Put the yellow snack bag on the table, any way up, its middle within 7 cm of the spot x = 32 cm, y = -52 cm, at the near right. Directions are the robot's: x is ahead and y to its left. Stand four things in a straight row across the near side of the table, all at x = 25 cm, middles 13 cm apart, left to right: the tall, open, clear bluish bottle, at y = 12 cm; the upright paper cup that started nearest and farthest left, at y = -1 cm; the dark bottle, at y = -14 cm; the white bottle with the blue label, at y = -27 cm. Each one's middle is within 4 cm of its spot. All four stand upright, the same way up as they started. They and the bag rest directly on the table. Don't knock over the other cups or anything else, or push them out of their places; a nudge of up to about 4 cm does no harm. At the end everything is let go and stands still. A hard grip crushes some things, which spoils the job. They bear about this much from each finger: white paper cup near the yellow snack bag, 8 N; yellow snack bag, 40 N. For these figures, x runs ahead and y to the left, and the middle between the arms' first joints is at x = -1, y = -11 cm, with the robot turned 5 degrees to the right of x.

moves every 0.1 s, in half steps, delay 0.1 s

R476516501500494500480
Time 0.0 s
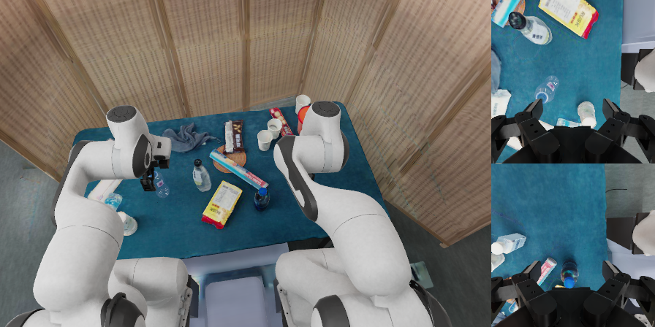C560 R547725370499600498501498400085e551640253 L421724367498600499504499400085e427639250

R449532502500488500480
R435544503502484500481
R419558501500482500495
R413568500500482500500
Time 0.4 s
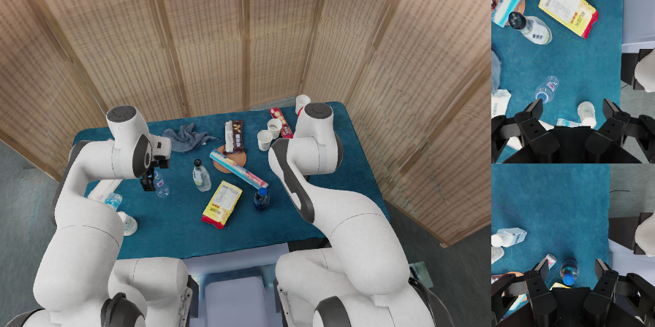C560 R542727370500600500507500400065e552640253 L421724367498600499504499400085e427639250

R419564501498484502500
R417566501498484502500
R419564501498486502500
R423560501498486502500
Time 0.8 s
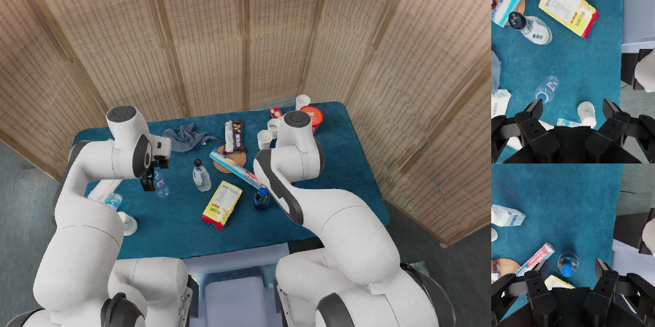C560 R531735370501600500518500402065e553638257 L421724367498600499504499400085e427639250

R444548500498492502500
R452542498498494502500
R458538499498496502500
R460536499500496502500
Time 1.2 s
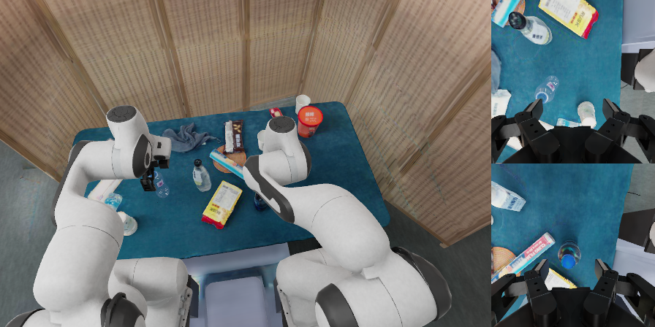C560 R523740371501600500524500403065e552636262 L421724367498600499504499400085e427639250

R460534497500496502500
R464532496
R468530496498498504500
R472528497
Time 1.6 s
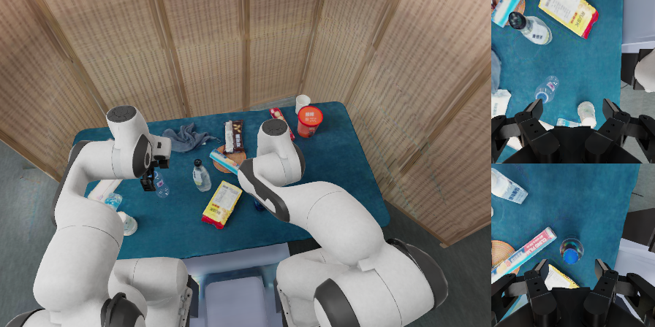C560 R518743371501600501528501404065e552635265 L421724367498600499504499400085e427639250

R472528497498500502500
R472528497498498502500
R474526495
R480522496
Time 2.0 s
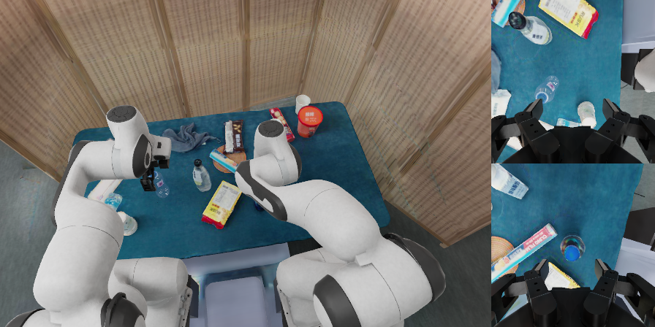C560 R516744371501600501530500405065e552635267 L421724367498600499504499400085e427639250

R484518496
R486516496
R488514497
R488514497
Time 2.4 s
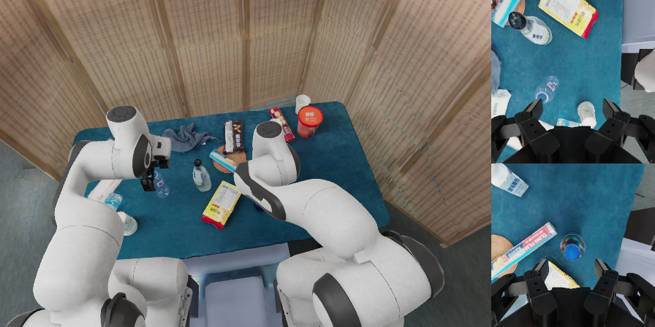C560 R515745371501600501530500405065e551634268 L421724367498600499504499400085e427639250

R490514497
R492512497
R496508498
hold
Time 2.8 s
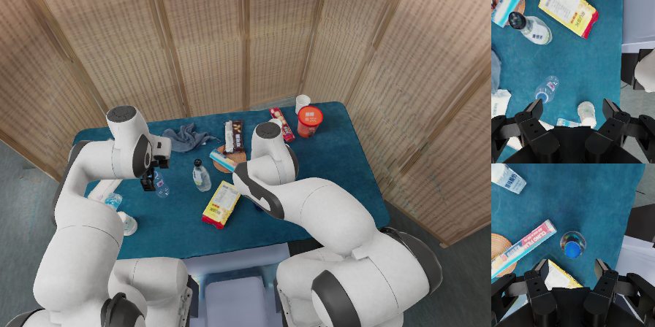C560 R514747371500600500530500404065e551634269 L421724367498600499504499400085e427639250

hold
R502496500
R502496500
R502496498
R502496498
R502496498
R502496498
R502496498
R502496498
R502496498
R502496498
hold
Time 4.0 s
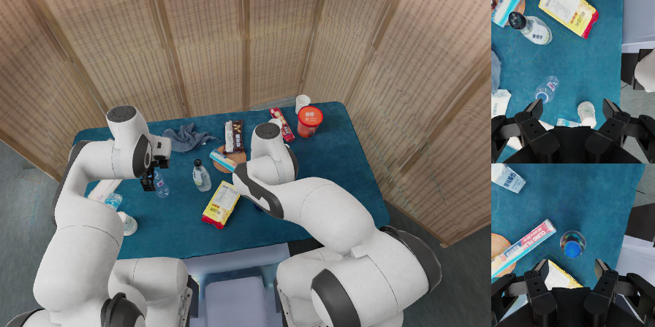C560 R514747371500600500529500404065e551634269 L421724367498600499504499400085e427639250

hold
hold
hold
hold
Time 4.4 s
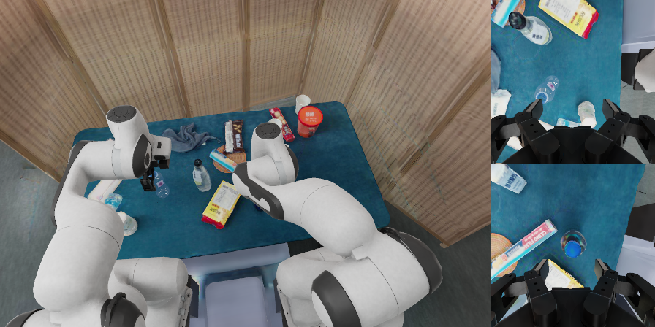C560 R514747371500600500529500404065e551634269 L421724367498600499504499400085e427639250

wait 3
R502524500
R506546501
R504546502
R503556506
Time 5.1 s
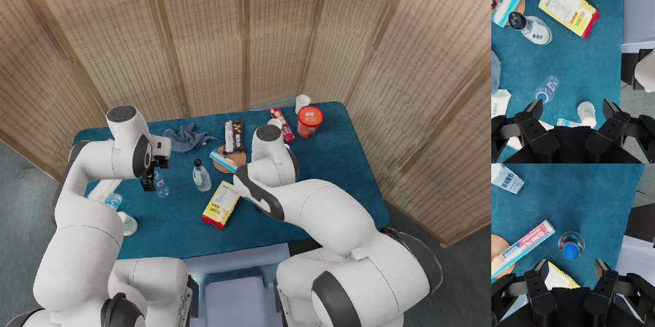C560 R514749370500600500529500404065e551634269 L421724367498600499504499400085e427639250

R501558510
R498558514
R496554514
R496548514
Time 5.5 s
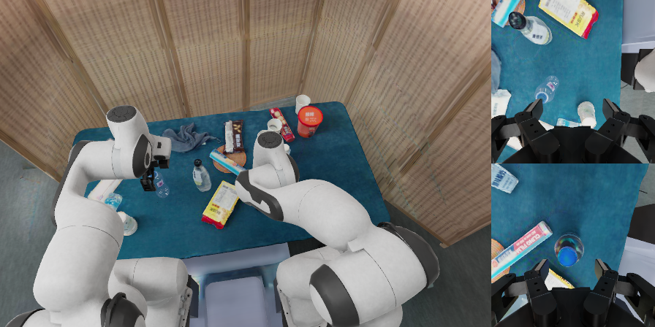C560 R515755369500600500529500404065e550633272 L421724367498600499504499400085e427639250

R496542514
R496534514
R496532514
R496532514
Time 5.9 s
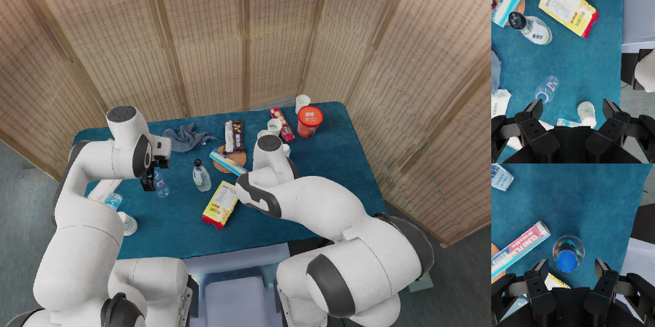C560 R515760369500600500529500404065e549632276 L421724367498600499504499400085e427639250

R496534514
R497532512
R497528512
R497522512
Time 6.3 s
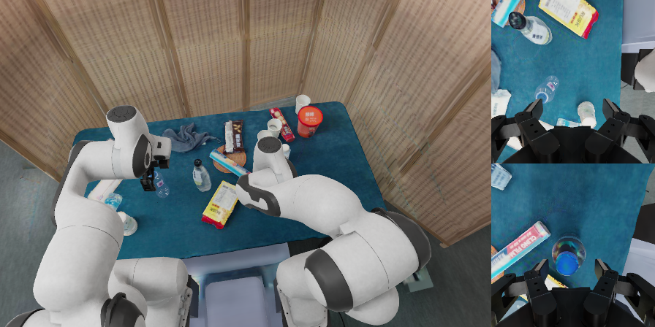C560 R515762369500600500529500404065e549632278 L421724367498600499504499400085e427639250

R496518514
R496514514
R496514514
R497514512
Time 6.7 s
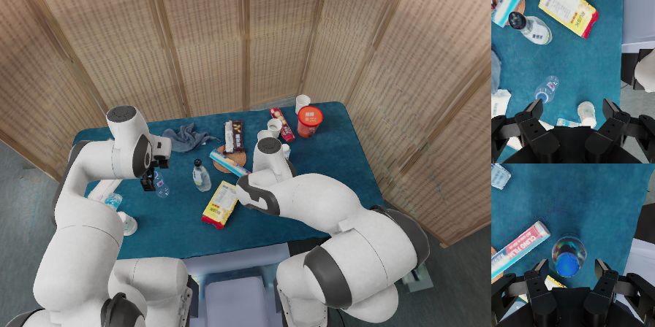C560 R515763369500600500529500404065e548632279 L421724367498600499504499400085e427639250

R497510510500498500460
R499504508500498500460
R499498508500498500460
R499494506500498500460
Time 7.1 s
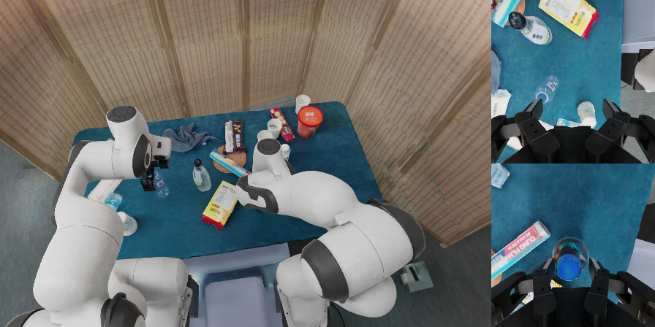C560 R515765370500600500529500404042e547632282 L421724367498600499504499400085e427639250

R500496500498498500464
R503502494498498498467
R503502494498500498468
R503502494498500498468
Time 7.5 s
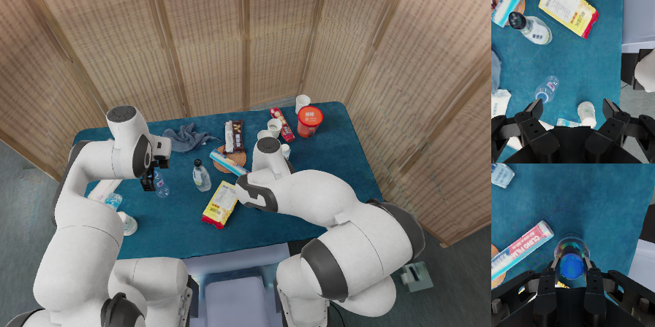C560 R515764371499600501529501404032e547632282 L421724367498600499504499400085e427639250

R503502494
R503502494
R503502494
R503502494
R503502494
R503502494
R502502496
R502502496
R502502496
R502502496
R504502496
R504502496
R508472497
R512442497
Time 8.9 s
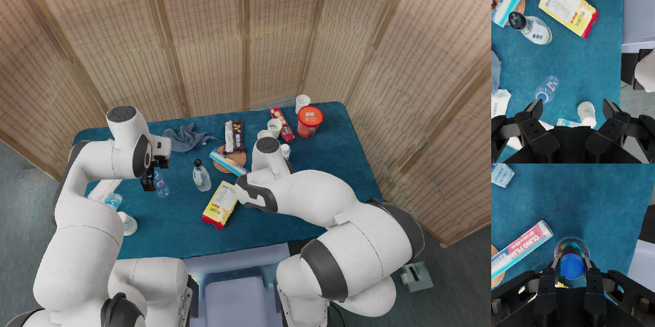C560 R515764371500600500530500405032e547632282 L421724367498600499504499400085e427639250

R514424500
R528402515506502503490
R543390525512500503490
R553390528511500505490
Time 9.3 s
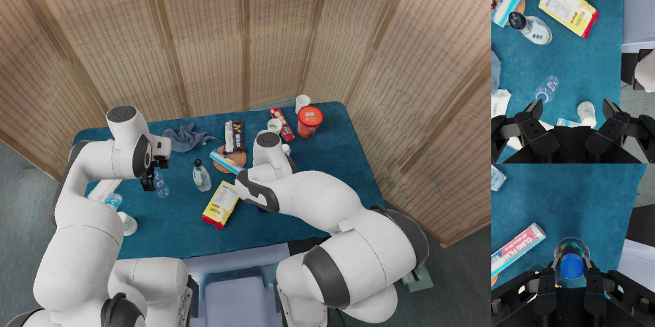C560 R517759369502600495529494404031e548632278 L421724367498600499504499400085e427639250

R569408526511498505490 L514522502502508504475
R582428526511498505490 L528544501503518510475
R590444526511498505490 L540564503504526515476
R568456522509498505490 L536562500502524514491
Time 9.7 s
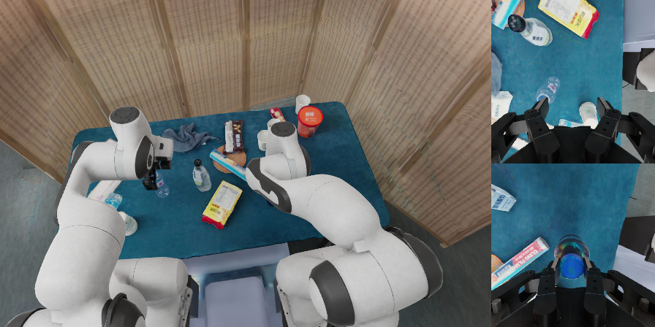C560 R528750371502600496528495404031e551634270 L423726368497600500501500400064e427639250

R568464520509498505490 L534566500502526516500
R570466520510496503490 L532568502502528518500
R580466523510496503490 L536574504504530521500
R566466522509496505490 L530564503502524516500
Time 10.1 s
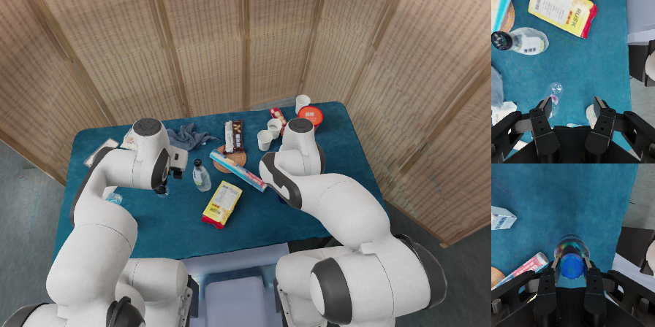C560 R540749373502600495528495404031e551634269 L429734368490599503489502401060e427639250

R570466522509498505490 L532566504502526516500
R574464525510496503490 L532568506502526516500
R583464528510496503490 L538576506504528519500
R567464526510496503490 L534566504502524514500
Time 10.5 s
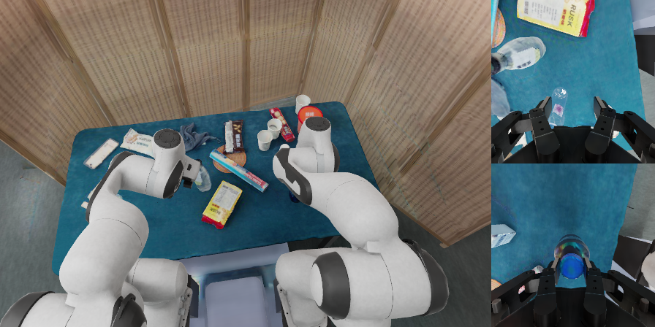C560 R552748374502600496528495404031e552634269 L434743368483598507476503403060e427638253

R571466528510498503490 L536570502502522516500
R575468531510498503490 L536572504502524516500
R585470534508496503490 L540578507504526519500
R571472532508496503490 L534566504502520514500
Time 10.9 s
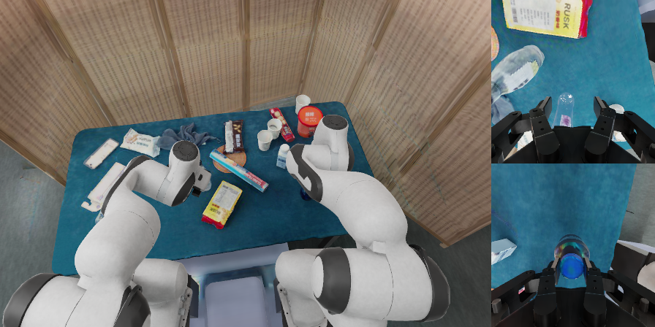C560 R563747375501600497528497404031e552634269 L439751369477596512463502407060e429636259

R576474535506498503490 L532568504501516510500
R580476535506498501490 L528568505501514510500
R590476539506496501490 L525572509501514510500
R574476535506496501490 L519562506499510508500
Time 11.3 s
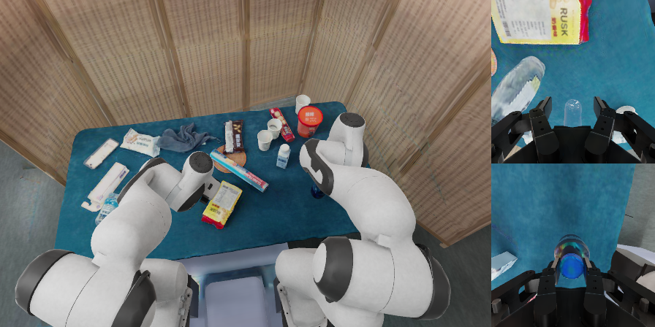C560 R575746376500600497528497404031e553633272 L444759369472595516454501411060e431634267

R578476535508496501490 L517564508498506504500
R582476536508498501490 L517562510
R592476539508498501490 L518564514
R578476537508498499490 L518554514
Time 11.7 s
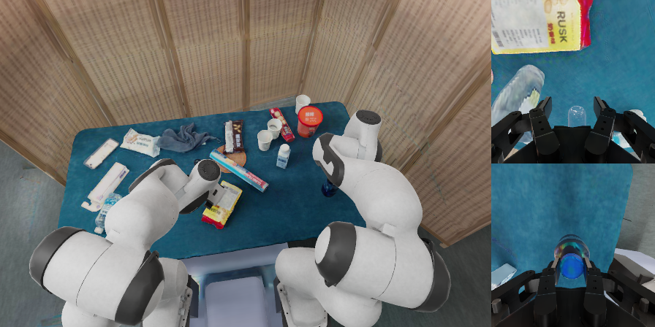C560 R586746378500600496528497404031e554633277 L446767370470594518450500414060e434633276

R584476538508496499490 L520558514
R588476538508496499490 L520562516
R594476539508496499490 L522566519
R582476538508498499490 L520558514
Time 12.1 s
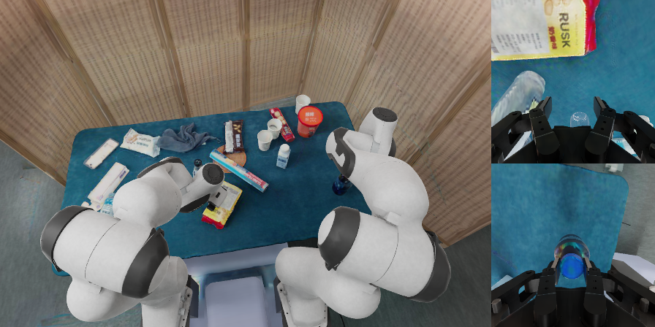C560 R597746380499600496528497404031e556632282 L447774371469593518449500414060e435632286

R574476537508498499490 L519544512496496496500
R562476535508498499490 L515528510496498496500
R554476534508496501490 L511516507
R546476534510498501490 L507510507
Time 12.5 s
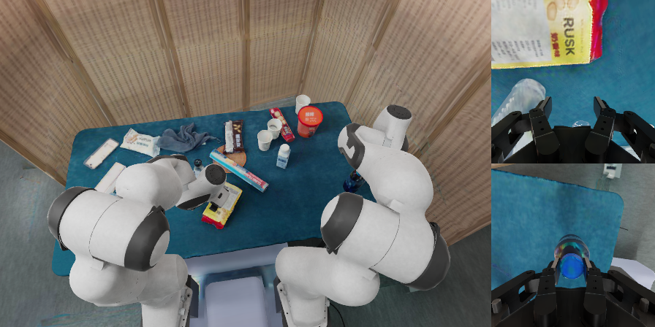C560 R608745381500600496528496404031e558632287 L449779372469594516450499413060e434633295

R541474531510498501490 L506508505
R533474530510498501490 L506508505
R529474530510498503490 L506508503
R525474529510498503490 L506508503
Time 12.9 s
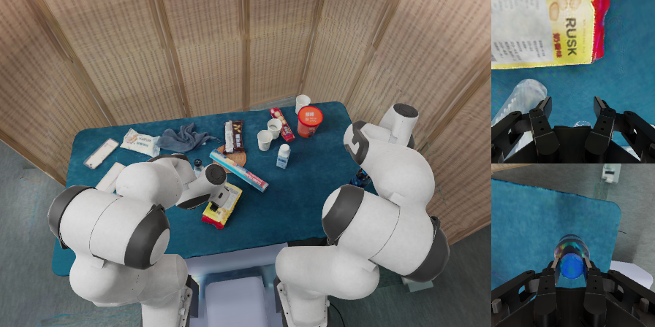C560 R614745382501600495529495404031e559632291 L449779372469594517450500413060e434633296

R525474529510500503490 L504506500
R523474529512500503490 L502504500
R519474528511500505490
R513474528511498505490
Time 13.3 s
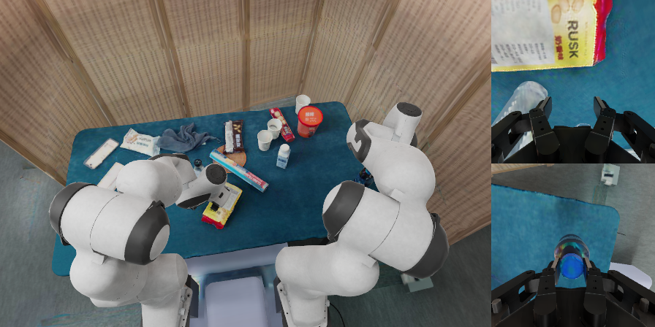C560 R617745382502600495529495404031e559632293 L450780372470594516450499413060e434633298

R507474527511498505490
R503474527511500505490
R501474524511500505490
R501474524511500505490
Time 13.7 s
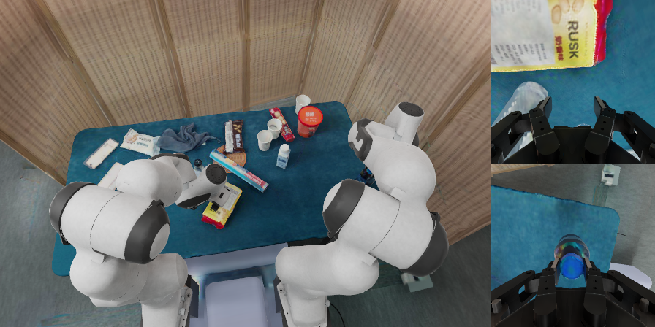C560 R617745383501600495529495404031e559632293 L450780372470594516450499413060e433633298

R504476521510500503490
R502484514506500501490
R499492506
R494498501
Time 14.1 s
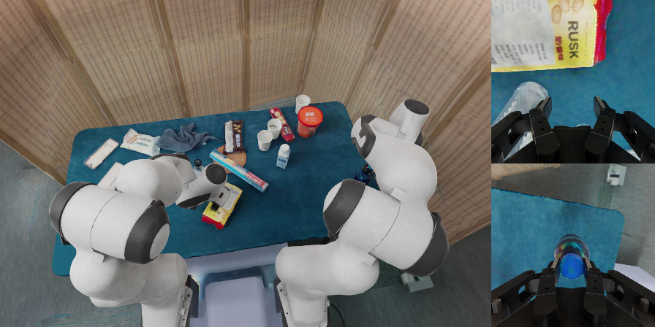C560 R619742386500600499529499404031e560632293 L450780372470594516450499413060e433633298

R492500499
R492500499
R494500499
R496500498
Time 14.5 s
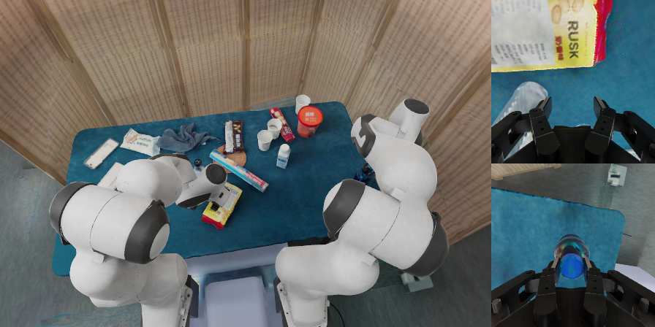C560 R618742386500600499529499404031e559632293 L450780372470594516450499413060e433633298

R496500496
R498500496
R496500496
R496500498
R496500498
R496500498
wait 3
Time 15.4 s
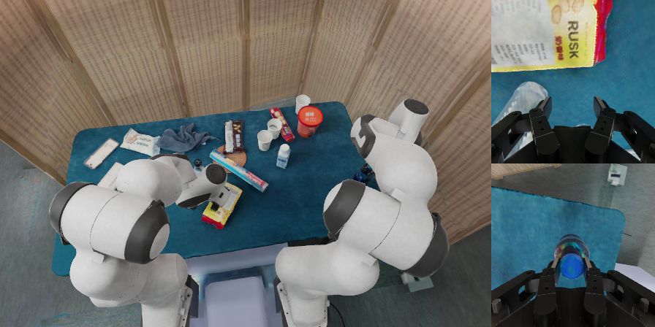C560 R618742386500600499529500404031e560632293 L450780372470594516450499413060e433633298

hold
hold
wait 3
L498520498
L500538498
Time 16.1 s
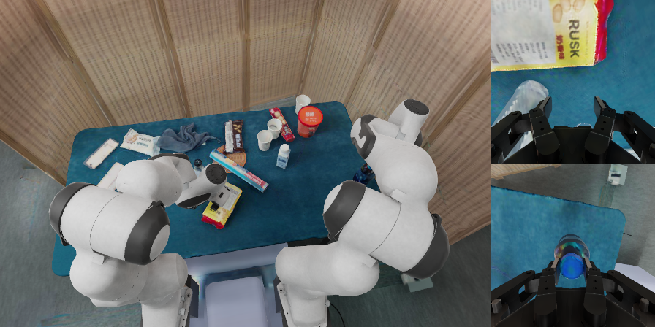C560 R618742386500600500529500404031e559632293 L450780373470594517450500413060e433633298

L500554496500496498500
L504572496494494495500
L508584497491494493500
L512588503489494491500
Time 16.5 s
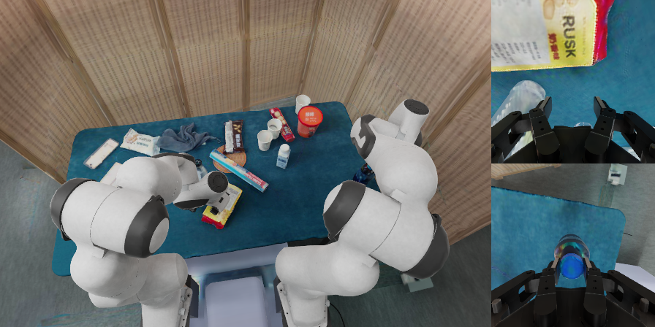C560 R618742386500600500529500404031e559632293 L448784372467592522449502414060e432634302

L513572510491494491500
L513554512491494493500
L513536512493496495500
L511524513494496495500
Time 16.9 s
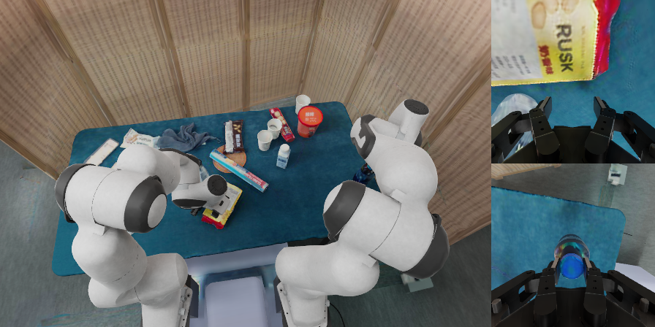C560 R618742386500600500529500404031e559632293 L449791371469593519451501413060e430636312

L507518513
L505516511
L517518514
L528516515
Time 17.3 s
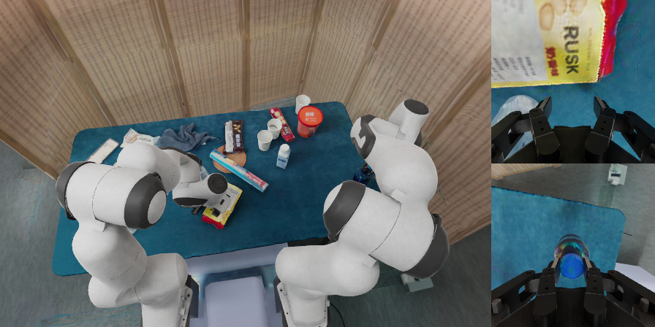C560 R618742386500600500529500404031e559632293 L450792372470594519451502413060e429637314

L541514513
L552510506
L561506493
L569502480
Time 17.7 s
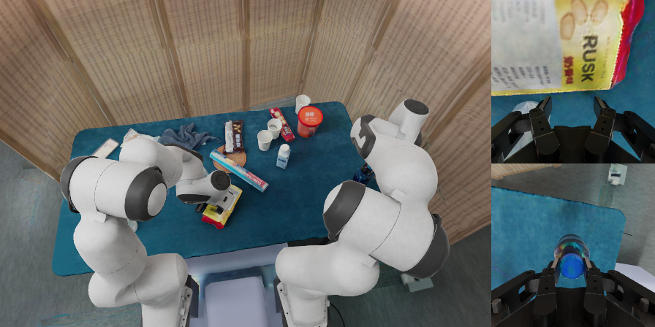C560 R618742386500600500529500404031e559632293 L454793375471594518451502413060e429639318

L574500466494498497500
L578500457491498491500
L583502447488496484500
L587502442484492480500
